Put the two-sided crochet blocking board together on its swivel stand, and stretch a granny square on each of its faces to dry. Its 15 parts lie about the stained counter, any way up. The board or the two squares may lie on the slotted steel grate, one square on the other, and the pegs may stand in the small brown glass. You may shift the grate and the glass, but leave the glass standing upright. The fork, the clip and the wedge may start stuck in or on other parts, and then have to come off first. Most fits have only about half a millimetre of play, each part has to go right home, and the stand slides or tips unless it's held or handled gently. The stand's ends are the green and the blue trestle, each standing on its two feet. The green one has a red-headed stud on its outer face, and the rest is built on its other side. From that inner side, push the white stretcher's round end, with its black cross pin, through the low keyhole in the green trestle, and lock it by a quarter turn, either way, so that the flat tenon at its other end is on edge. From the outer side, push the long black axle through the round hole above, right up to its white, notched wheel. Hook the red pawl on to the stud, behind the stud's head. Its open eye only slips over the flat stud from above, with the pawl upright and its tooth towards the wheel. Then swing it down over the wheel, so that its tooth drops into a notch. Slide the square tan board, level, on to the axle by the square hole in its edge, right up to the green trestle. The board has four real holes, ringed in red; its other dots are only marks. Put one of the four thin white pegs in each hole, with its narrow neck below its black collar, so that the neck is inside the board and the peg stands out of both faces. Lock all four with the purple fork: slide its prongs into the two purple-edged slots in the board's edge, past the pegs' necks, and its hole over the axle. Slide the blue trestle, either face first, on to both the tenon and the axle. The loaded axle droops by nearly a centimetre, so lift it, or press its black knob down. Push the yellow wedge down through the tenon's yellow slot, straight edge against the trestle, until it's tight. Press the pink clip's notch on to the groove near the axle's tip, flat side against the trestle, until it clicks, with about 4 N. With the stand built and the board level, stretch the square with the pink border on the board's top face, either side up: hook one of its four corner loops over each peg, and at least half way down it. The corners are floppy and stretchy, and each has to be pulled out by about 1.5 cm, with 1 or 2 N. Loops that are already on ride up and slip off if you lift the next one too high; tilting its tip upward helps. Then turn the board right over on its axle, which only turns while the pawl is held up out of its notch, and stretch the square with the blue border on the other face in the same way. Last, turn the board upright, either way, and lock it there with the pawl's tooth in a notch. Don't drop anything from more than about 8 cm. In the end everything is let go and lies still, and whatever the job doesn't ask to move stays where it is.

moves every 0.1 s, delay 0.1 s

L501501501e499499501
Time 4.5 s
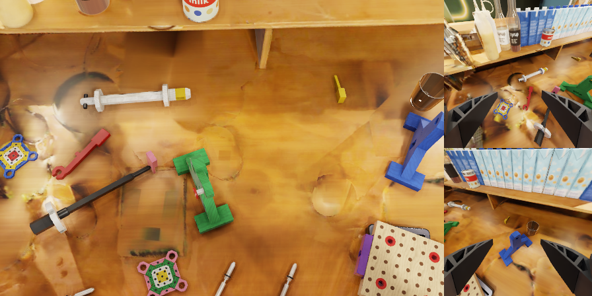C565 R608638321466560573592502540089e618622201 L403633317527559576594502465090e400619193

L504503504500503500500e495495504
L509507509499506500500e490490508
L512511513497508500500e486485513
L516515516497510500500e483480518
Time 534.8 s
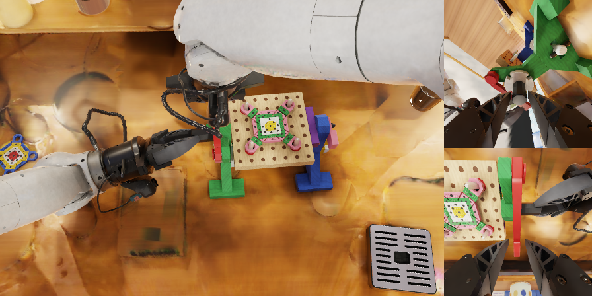C565 R494654346497597525400498493031e550550287 L486664332594481527494571570040e406614270

R499506501 L503500500
R500506501 L504499500
R500505502 L504499501
R499503501 L503499500e499504497
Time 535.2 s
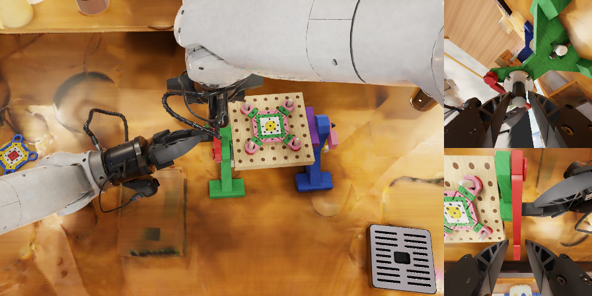C565 R494656347497597525400498493031e550551288 L487664332594481527494571570040e406614270

Le498503496
hold
hold
hold
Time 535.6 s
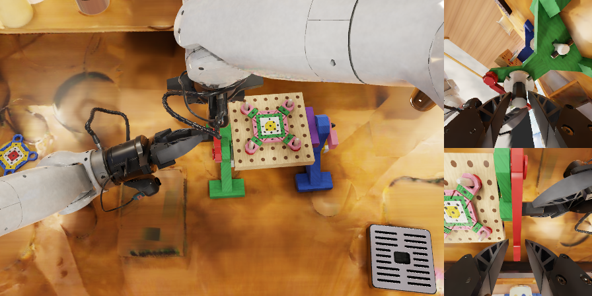C565 R494656347497597525400499493031e549552288 L488664332594481527494571570040e406614270

R500501499500500500493 L500500500500500500493
R500501499500500500493 L500500500500500500493
R500501499500499500486 L500500500500500500486
R500500500500499500486 L500500500500500500486
R500500500500500500487 L500500500500500500486
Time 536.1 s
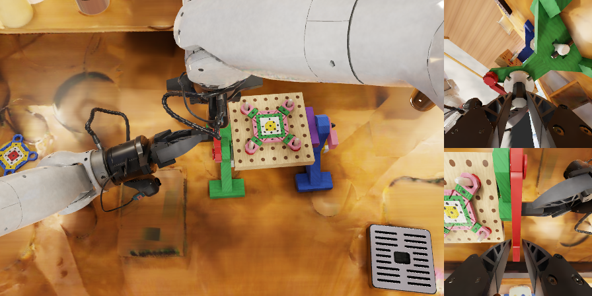C565 R494656347497597525400499493021e549552288 L488664332594481527494571570030e406614270

R500500500500500500490 L500500500500500500486
R500500500500500500492 L500500500500500500493
R500500500500500500495 L500500500500500500493
R500500500500500500495 L500500500500500500493
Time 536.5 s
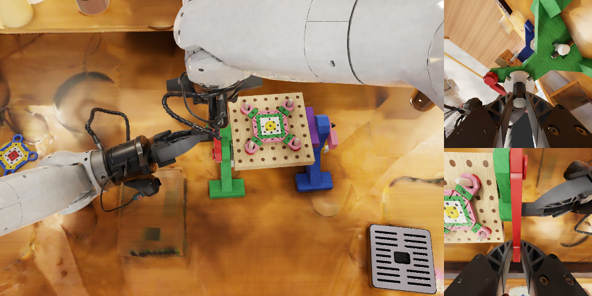C565 R494656347497597525400499492011e549551288 L488664332594481527494571570024e406614270

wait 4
R501494499507500501490
R501487498513501501490
R501483496515500501490
R500483496516499501490
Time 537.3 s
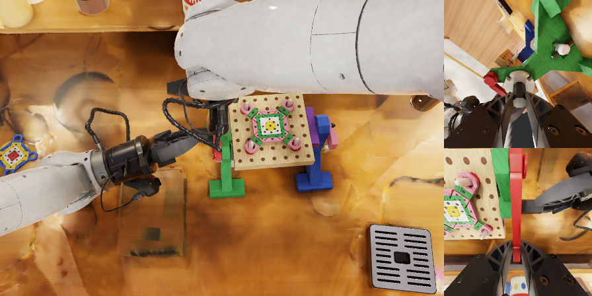C565 R494653347496593537400498493011e550548285 L488664332594481527494571570024e406614270

R500484495516500501490
R501484494515500501490
R500490495509499500490
R499496497
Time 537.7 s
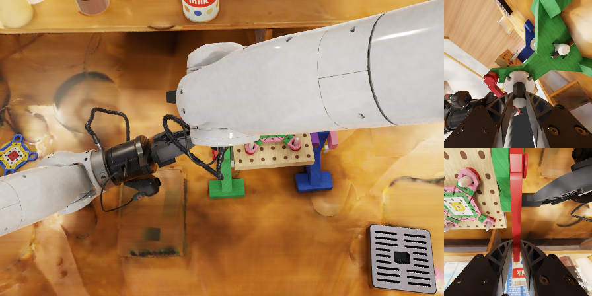C565 R494647345495583556400498493011e550542281 L488664332594481527494571570024e406614270

hold
hold
hold
L500500500492500499490
L500500500484500499490
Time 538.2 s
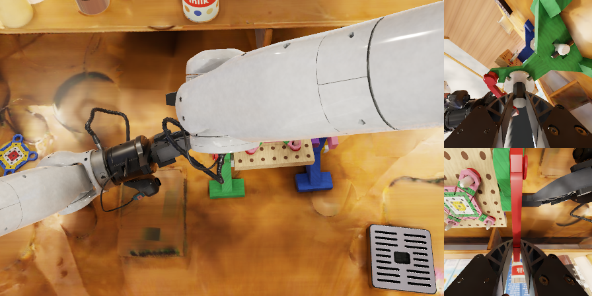C565 R494647345495582557400499493010e549541280 L488664332594481528494573568024e405614269

L499500500481500499490
L499500500481500498490
L499500500481499498490
L499500500481499499490
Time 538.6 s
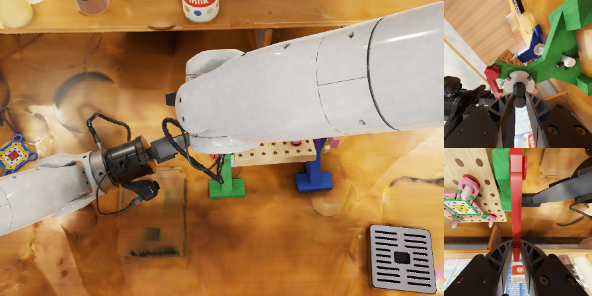C565 R494647345495582557400499493011e549541280 L488664332594487532496589546024e402611268

L499500500481500499490
L499500500481500499490
L499500500481500499490
L499500500481500499490
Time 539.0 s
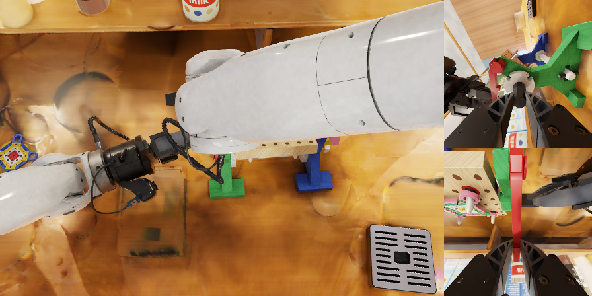C565 R494647345495582557400499493011e549541280 L488664332594495535498598519024e400607266

L499500500482500498490
L499500500482500498490
L499500500481500499490
L499500500481500499490
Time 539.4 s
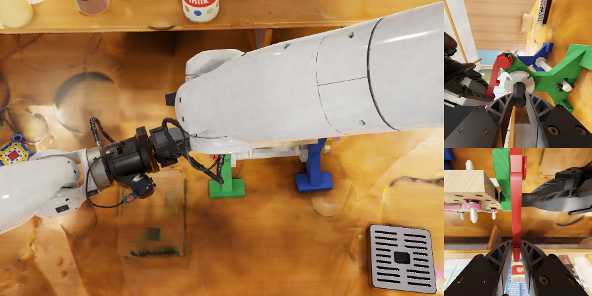C565 R494647345495582557400499493011e549541280 L488664332594502535501600491024e398604264

L499500501481499499490
L499500501481499499490
L499500501482500499490
L499500501482500499490
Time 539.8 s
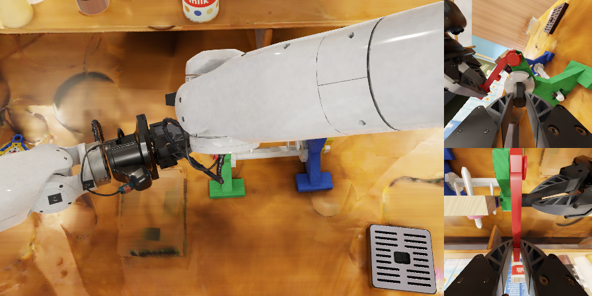C565 R494647345495582557400499493011e549541280 L488664332594510534503593463024e396600264

L499500501482500499490
L499500501481500499490
L499500501481500499490
L499500501482500499490
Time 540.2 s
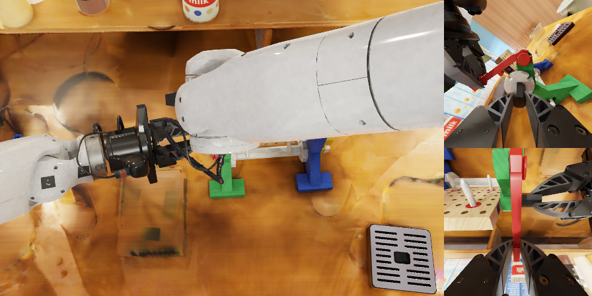C565 R494647345495582557400499493011e549541280 L488664332594517530505579438024e397596265

L499500501482500499490
L499500501482500499490
L499500501482500499490e503495504
L499500501481500499490e502498503
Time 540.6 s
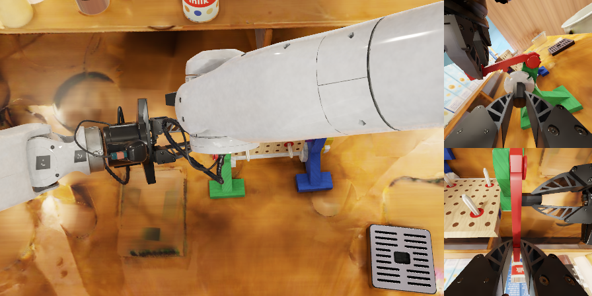C565 R494647345495582557400499493011e549541280 L488664332594522524507558419024e398592268

L499500501481500499490
L500501501482500499490
L500501501482500499490
L500501501481500499490
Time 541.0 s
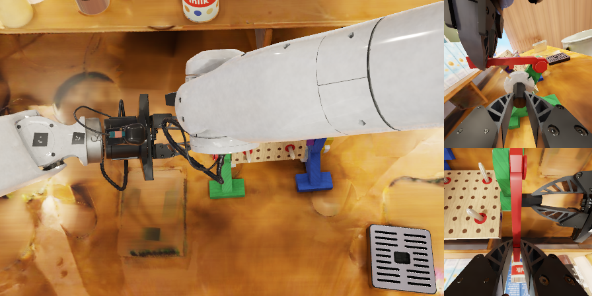C565 R494647345495582557400499493011e549541280 L488664332595526517508533406024e400591270

L499501501481500499490e503505503
L499501501482500499490e503507503
L499501501481500498490
L500501501481500498490
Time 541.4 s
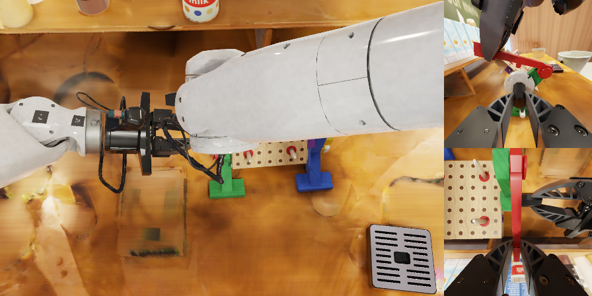C565 R494647345495582557400499493011e549541280 L488664332596528510508505400024e402592272

L500501501482500499490
L500501501482500499490
L500501501481500498490
L500501501481500498490
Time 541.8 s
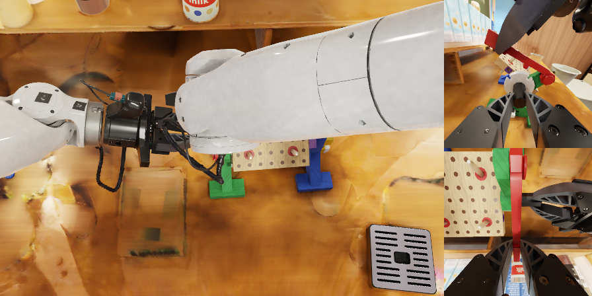C565 R494647345495582557400499493011e549541280 L488664332596527502508477403024e404594275

L500501501481500499490
L500501501481500499490
L500501501481500499490
L500501500481500498490
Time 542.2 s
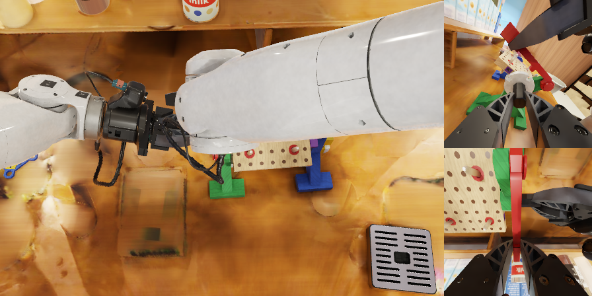C565 R494647345495582557400499493011e549541280 L488664332597524494507450414024e408596278

L500501500482500498490
L500501500482500499490
L500501500489500499490
hold
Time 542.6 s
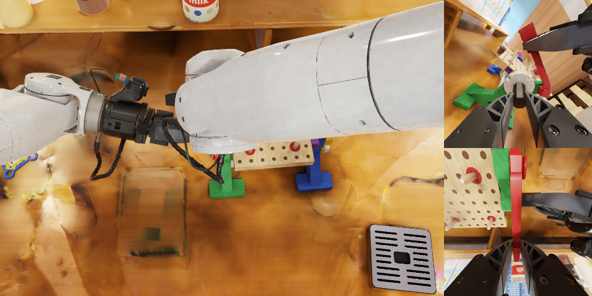C565 R494647345495582557400499493011e549541280 L488664332597520489506430429024e412599281

hold
hold
hold
R500502500497500500490
R500504501495500500490
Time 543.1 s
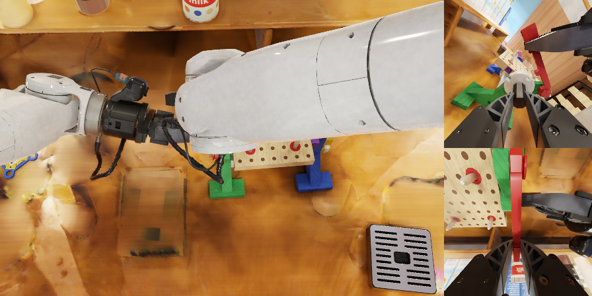C565 R494647345495583556400499492011e549541280 L488664332597520488506429430024e412599281

R501505502495500500490
R501505502495500500490
R501505502495501500490
R501505502495501500490
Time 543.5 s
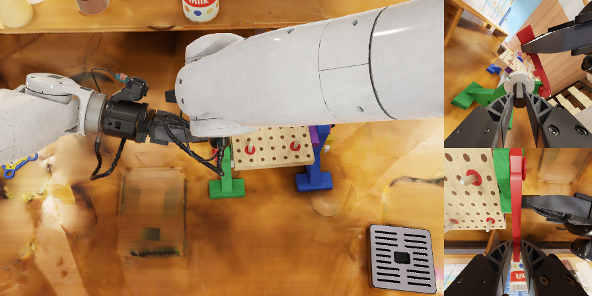C565 R494648345495586550400499492011e550542281 L488664332597519488506429430024e412599281

R501505501496500500490
R501505501496500500490
R501506502495501499490
R501506502495501499490
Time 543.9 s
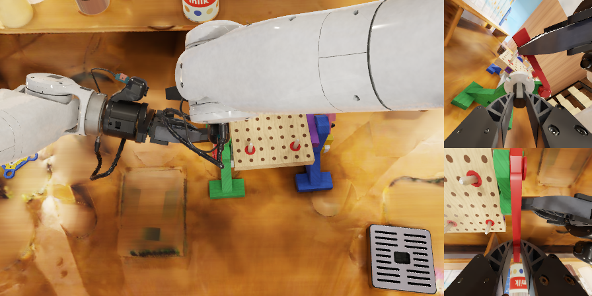C565 R494650346495589545400498492011e550544283 L488664332597519488506429430024e412599281

R500506501495500500490
R501505501495500500490
R501505501495501500490
R501505501495501499490
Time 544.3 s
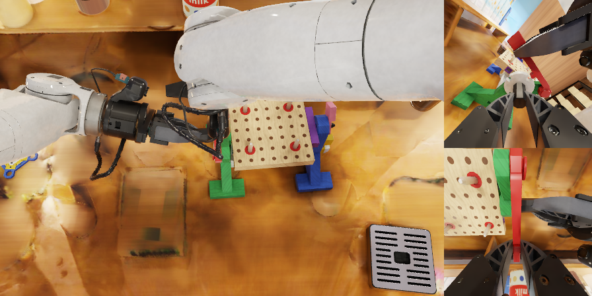C565 R494652346495592538400498492011e550546285 L488664332597519488506429430024e412599281

R501505501495500499490
R500506501496500500490
R501506501495500500490
R501506500495500500490
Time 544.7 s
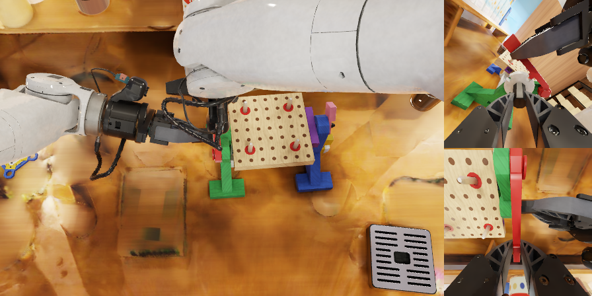C565 R494654347496595532400498492011e550548286 L488664332597519488506429430024e412599281

R501504501
R501502501
hold
hold
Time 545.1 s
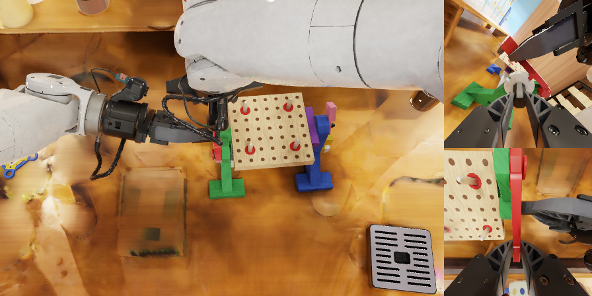C565 R494655347496596529400498492011e550550287 L488664332597519488506429430024e412599281

hold
R501501500500501499521 L500500500500500501517
R501501500500500499521 L500500500500500501517
R500500499500500500516 L500499501500500500512
L501497501
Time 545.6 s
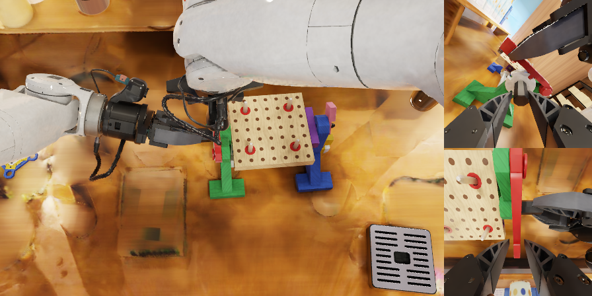C565 R494655347497596529400499493029e550550287 L487665332597521488507429430039e412599281

L502497501
L502497501
L502497501
L502497501
L502497501
L502497501
L501497501
L501498500
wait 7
R501489497
R501477493
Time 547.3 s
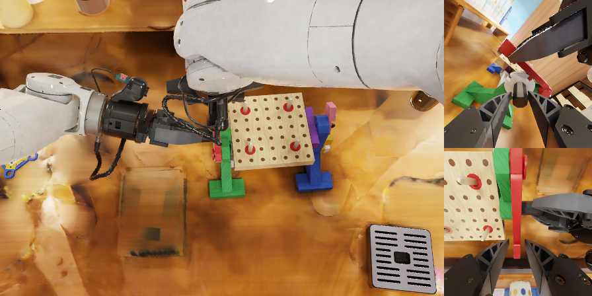C565 R494654346496596529400499493030e550549287 L488664332597520488506429430039e412599281

R501472493
R501474493
R501485496
R500495499
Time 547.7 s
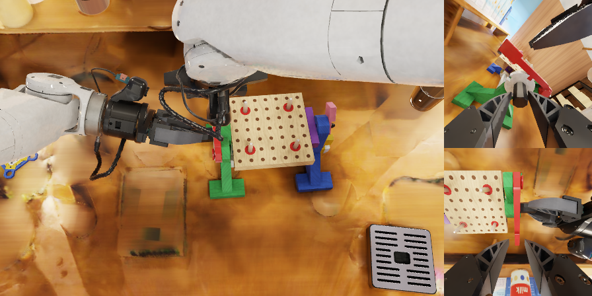C565 R494645344496596529400498493030e552544283 L488664332597520488506429430039e412599281

hold
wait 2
L490498501
L482497502
L484499503
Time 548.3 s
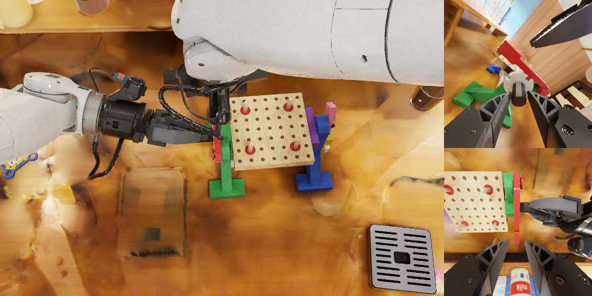C565 R494644344496596529400498493030e553543283 L486664332597520488506429430039e412599281

L487500502
L487499500
L487500501
L489500501
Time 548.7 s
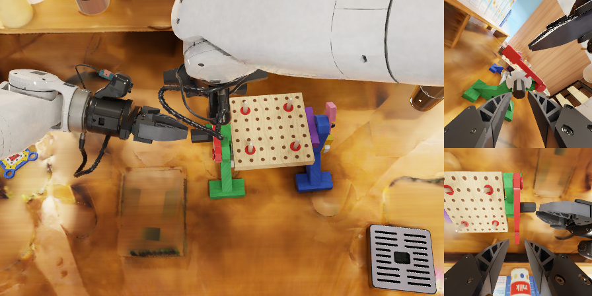C565 R494644343496596529400499493030e553543283 L480663333597520488506429430039e411599280

L492500501
L492497500500500500493e495502495
L492493500500500500493e493500494
L495495501500499500494
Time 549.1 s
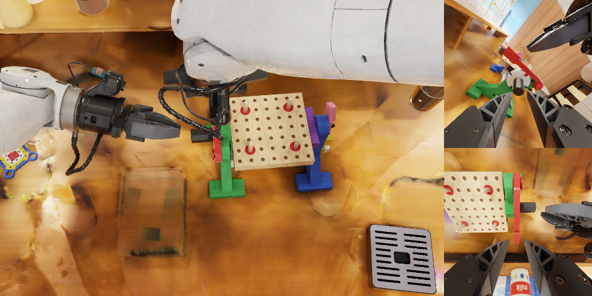C565 R494644343496596529400499493030e553543283 L477661333597520488506429430035e410599279

L499499499
hold
hold
hold
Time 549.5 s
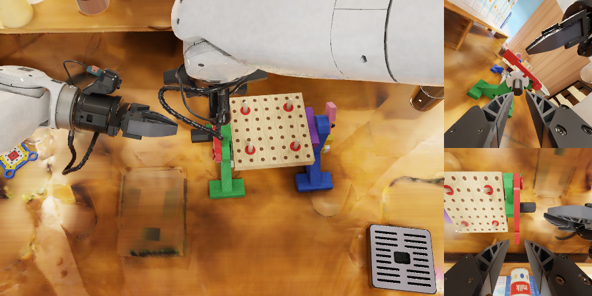C565 R494644343496596529400499493030e553543283 L477660333597520489506429430032e409599279

L498501500499500501500e500499500
L496503504499498504500e499494500
L491507508500496509500e497488499
L486510511500494512500e495482498
L479512514499492515500e494477496
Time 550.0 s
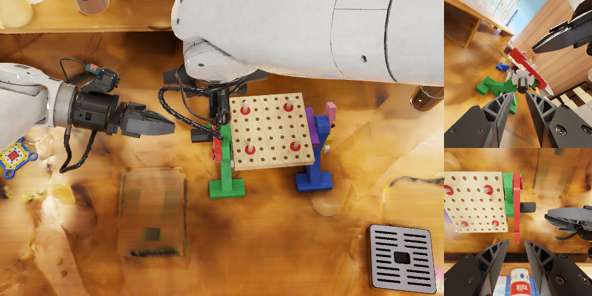C565 R494644343496596529400499493030e553543283 L474663335596528493516430431032e408595278

L471514515499490519500e493473494
L461515515500488521500e491468491
L452515513499486522500e490467488
L442516509499484524500e490466484
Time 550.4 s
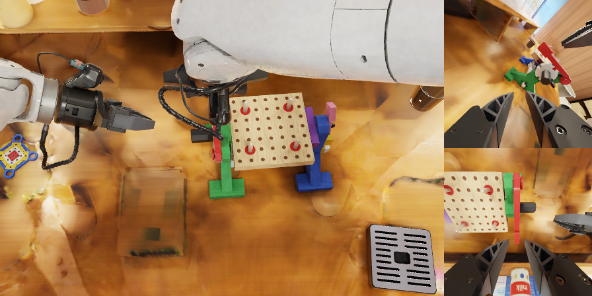C565 R494644343496596529400499493030e553543283 L461671341584554507545437437032e405585275

L434513504499483525500e490466481
L428511497498483524500e490467478
L425508490498483523500e491471477
L424507483497483523500e491473475
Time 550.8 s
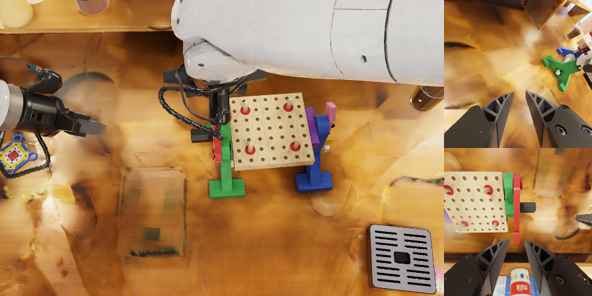C565 R494644343496596529400499493030e553543283 L433678342556580522578458454032e401572268

L428504476496483521500e491477474
L434502472496484518500e492480474
L441502468496486516500e493484475
L450501467496488514500e494487476
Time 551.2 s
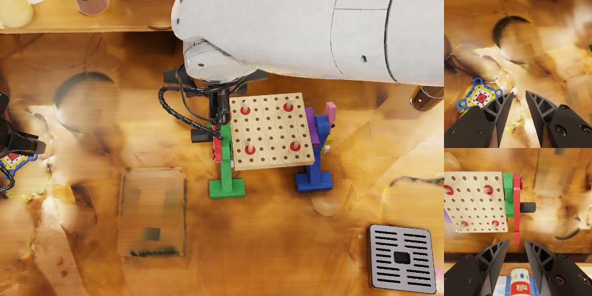C565 R494644343496596529400499493030e553543283 L404681331523594526596483476032e398564258

L460501468496490512500e495490479
L470500473497492509500e496493483
L479500480498494506500e497495487
L488500488498496503500e498497492
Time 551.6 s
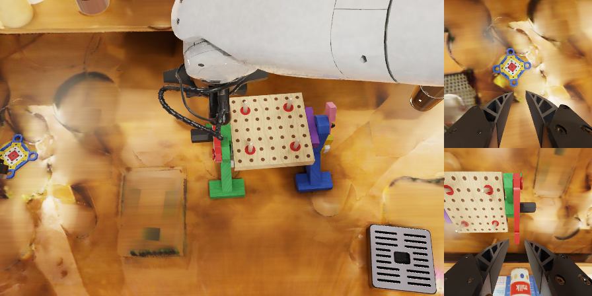C565 R494644343496596529400499493030e553543283 L388682319504597523599498490032e396560251

L496500495e499499497
hold
hold
hold
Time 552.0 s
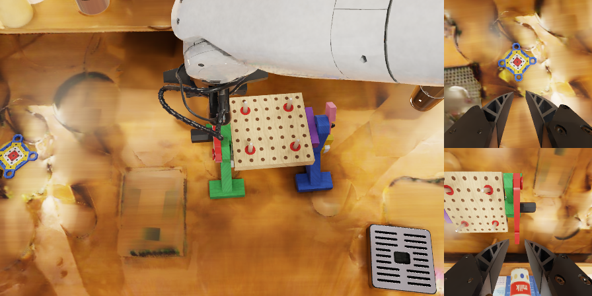C565 R494644343496596529400499493030e553543283 L386682317502598522600500492032e395560250

hold
L500508507500497500500
L500515513501495500500
L500517511500496500500
L500516507
L499514506500499501500
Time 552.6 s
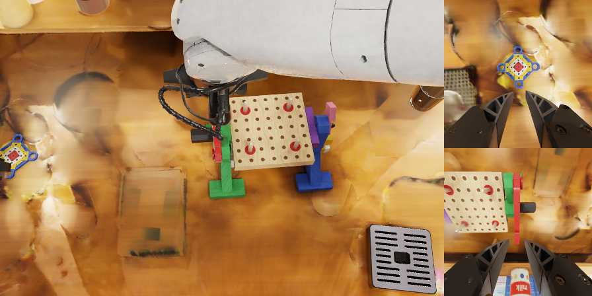C565 R494644343496596529400499493030e553543283 L387687322501597523600500497032e395564253

L499512505
L499509503500499500500
L499507503
L499506502
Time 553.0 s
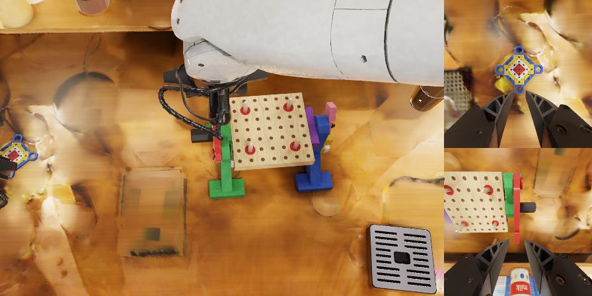C565 R494644343496596529400499493030e553543283 L387691323500597523600500499032e396567256

L500506502
L500505503
L500505503
L499505502
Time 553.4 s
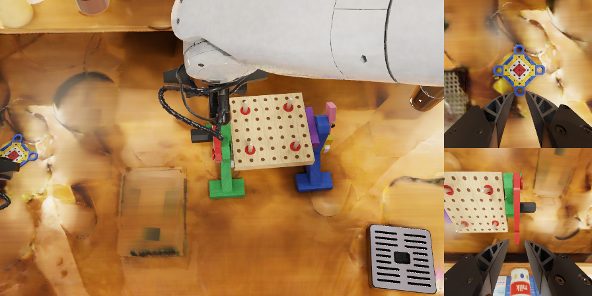C565 R494644343496596529400499493030e553543283 L387693324500597523600500499032e396568258

L499504501
L500502501
L500500502
L500500502
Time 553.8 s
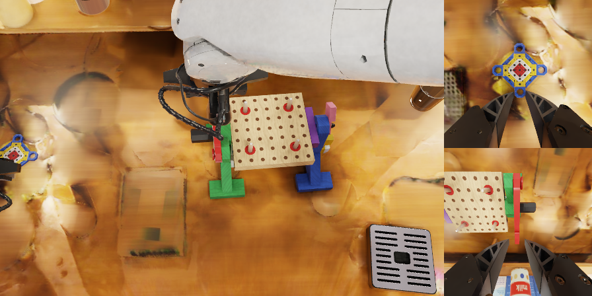C565 R494644343496596529400499493030e553543283 L387694324500597523600500499032e396569258

hold
hold
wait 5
L500500500500500500469
L500500500500500500469
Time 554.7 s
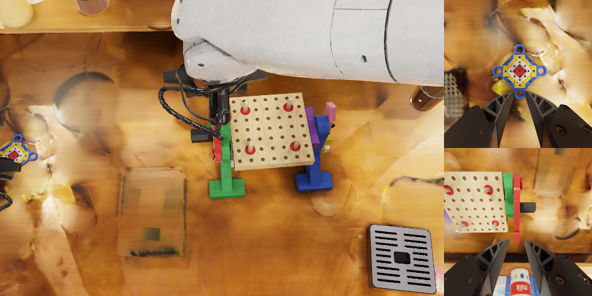C565 R494644343496596529400499493030e553543283 L387694324500597523600500499025e396569259

L500500500500500500482
L500500500500500500482
L500500500500500500482
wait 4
R510497506501500500500e505498498
R536490519504499499500e518491493
R571481531506500497500e535483485
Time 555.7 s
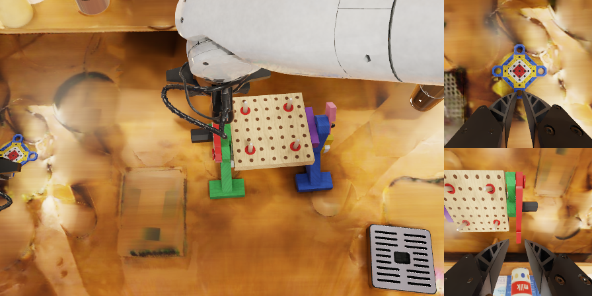C565 R497643345496595531400499492030e555542282 L387694324500597523600500499019e396569259

R598478530505501497500e549480478
R610481516502502498500e557481471
R608489496498502500500e558485466
R592498480495502503500e552491466
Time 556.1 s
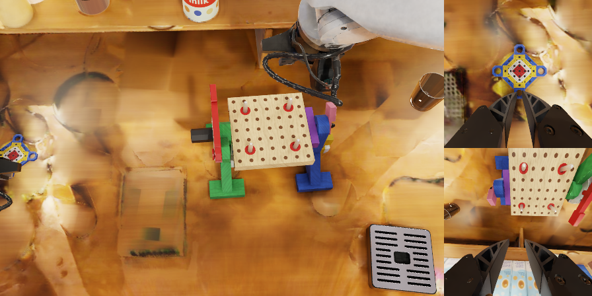C565 R535636354499594535400503491030e573536273 L387694324500597523600500499019e396569259

R568504473494502504500e542496471
R539505479496501503500e527500481
R514502490e512500492
R502500497
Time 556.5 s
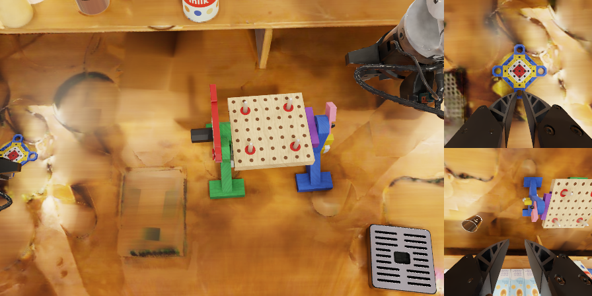C565 R559637346497596529400499492030e587534263 L387694324500597523600500499019e396569259

hold
hold
hold
L500485500
L500470500
